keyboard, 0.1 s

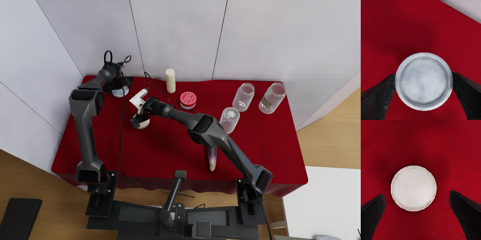R -197 912 545, -34 89 30, 65 0 76, 98. L -332 900 711, -13 96 25, 89 0 45, 88. Camera 976, 0 87 50, 100 0 0

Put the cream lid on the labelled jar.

R> f2 L> x13
